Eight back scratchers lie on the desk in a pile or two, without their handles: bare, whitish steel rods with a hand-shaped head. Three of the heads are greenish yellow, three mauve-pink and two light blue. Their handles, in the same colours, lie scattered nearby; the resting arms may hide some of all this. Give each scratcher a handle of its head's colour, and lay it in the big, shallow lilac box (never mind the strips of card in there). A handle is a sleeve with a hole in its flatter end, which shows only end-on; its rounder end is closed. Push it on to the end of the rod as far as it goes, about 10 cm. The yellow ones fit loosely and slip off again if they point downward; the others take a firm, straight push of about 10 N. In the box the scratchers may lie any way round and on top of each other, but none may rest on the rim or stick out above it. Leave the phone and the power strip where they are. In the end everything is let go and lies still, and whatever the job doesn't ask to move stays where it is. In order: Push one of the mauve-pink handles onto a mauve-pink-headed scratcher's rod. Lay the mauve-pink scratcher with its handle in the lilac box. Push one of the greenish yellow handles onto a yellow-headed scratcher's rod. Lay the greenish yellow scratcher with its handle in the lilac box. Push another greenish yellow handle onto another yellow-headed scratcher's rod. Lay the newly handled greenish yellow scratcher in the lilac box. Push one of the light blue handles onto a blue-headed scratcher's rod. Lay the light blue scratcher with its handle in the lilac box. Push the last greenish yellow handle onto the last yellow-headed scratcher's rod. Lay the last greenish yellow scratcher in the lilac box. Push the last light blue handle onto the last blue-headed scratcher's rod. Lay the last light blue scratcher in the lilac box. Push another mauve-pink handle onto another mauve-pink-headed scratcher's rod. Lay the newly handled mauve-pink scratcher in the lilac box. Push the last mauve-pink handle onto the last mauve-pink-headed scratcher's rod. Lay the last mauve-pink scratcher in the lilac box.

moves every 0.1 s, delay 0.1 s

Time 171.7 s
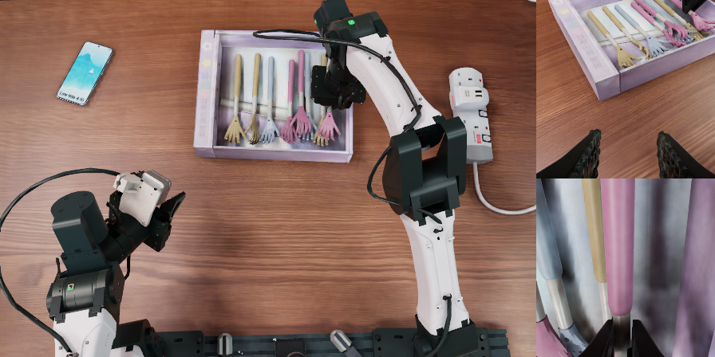C572 R528719358494600502599506491008 L458692306546551573585499447033

R507505506501504497493
R507505506501504497493
R507504506501503497493
R504500506502502498493
R501496506503501499493
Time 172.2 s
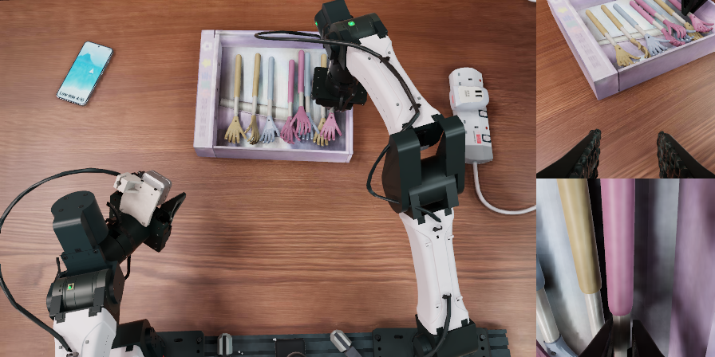C572 R530722358497600501599504489008 L458692306547551572584498446033

R499495505
R499495503
R499496502
R498496501
R499497500
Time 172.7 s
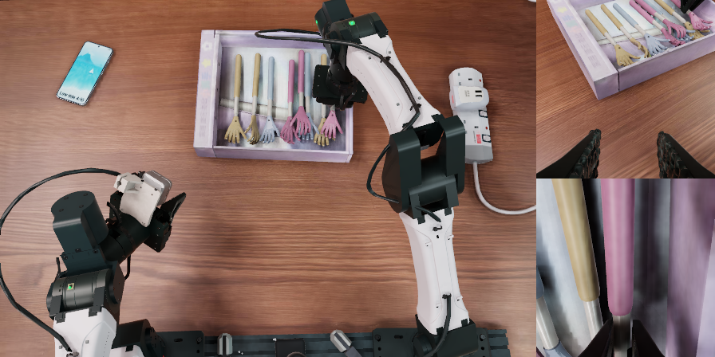C572 R530721360498600503599503488008 L458692306547551572584499446033

R499497500
R499497500
R499497500
R499497500
R499498500
R499497500
R499498500
R499498500
R499498500
R499498500
R499498500
R499498500
R499498500
R500498500
R500498500
R500498500500500500514
R500498500500500500512
R500498500500500500508
R500498500
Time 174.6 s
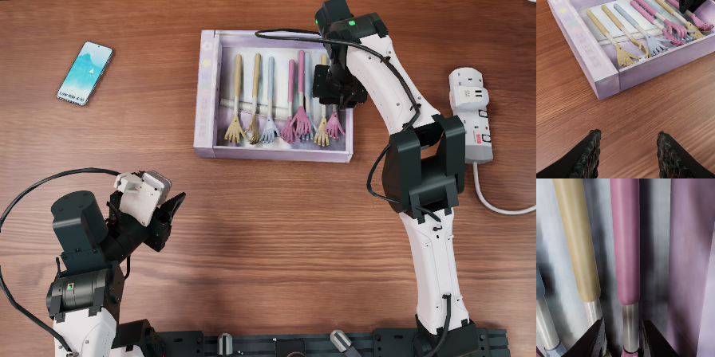C572 R530721360497600503599503488020 L458692306547551572584499446033

R500498500
hold
R500495500
R500492499
R502479493
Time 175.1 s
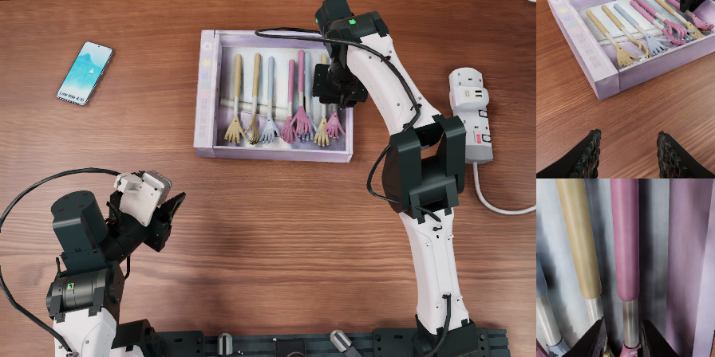C572 R530720360497600503599503488020 L458692306547551572584499446033

R504467486
R504452479
R502446474502499501500
R495458474509491502500
R487473476515482503500
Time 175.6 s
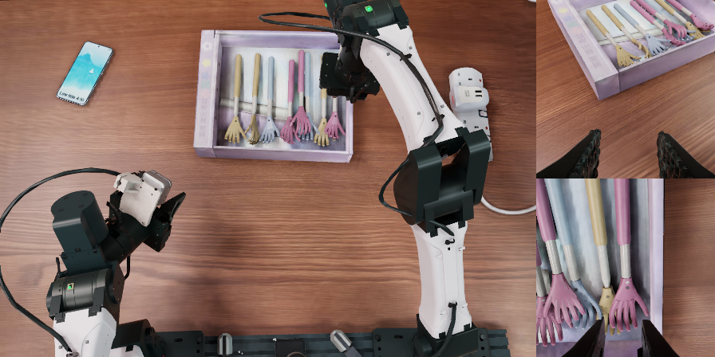C572 R532701355496599509599505488020 L458692306547551572584499446033

R477483475519475502500
R473487473519472500500
R472489473520472499500
R474490474521472498500
R475491474522473497500
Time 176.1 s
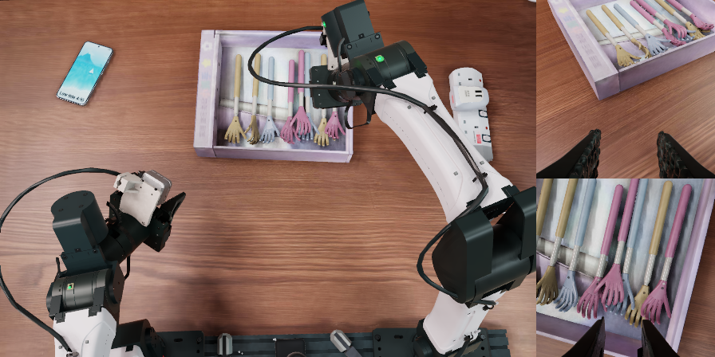C572 R521686349481589542597511521020 L458692306547551572584499446033

R474491475523474496500
R483502480513482495500
R494513486503490494500
R500521493498496494500
R501523495497498495500
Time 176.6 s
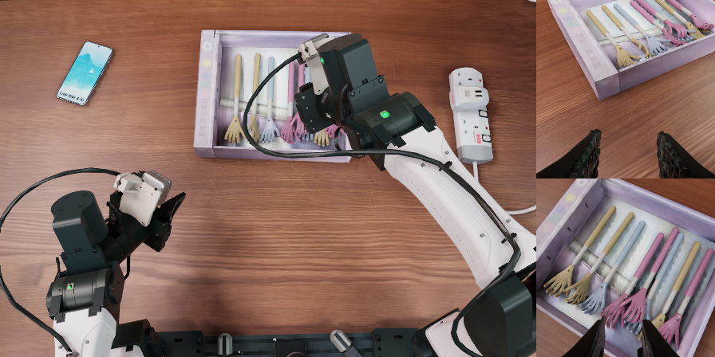C572 R514677343468575558589502546020 L458692306547551572584499446033

R500522495496499496500
R500521495496499497500
R500517496497499497500
R499514498497500498500
R499509500
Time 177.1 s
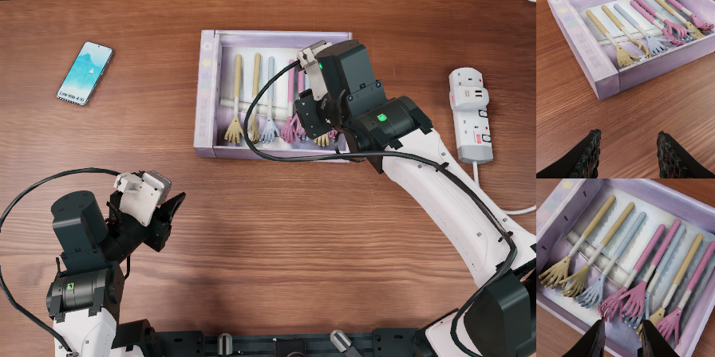C572 R514680342469577556588501547020 L458692306547551572584499446033

R499508501
R500506501
R500503500
hold
hold
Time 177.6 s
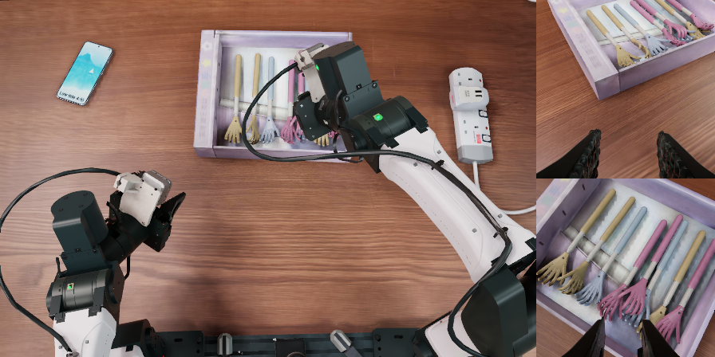C572 R514682342470578555588500548020 L458692306547551572584499446033

hold
hold
hold
hold
hold
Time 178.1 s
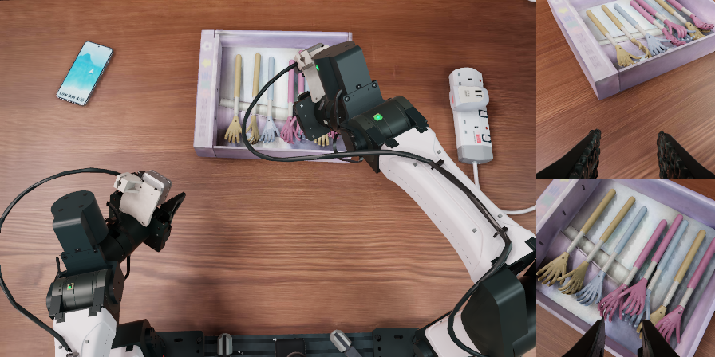C572 R514682342470578555588500547020 L458692306547551572584499446033

hold
hold
hold
hold
hold
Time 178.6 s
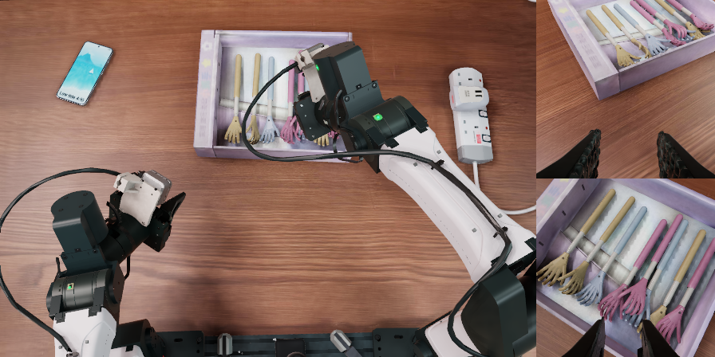C572 R514682342470578555588501547020 L458692306547551572584499446033

done
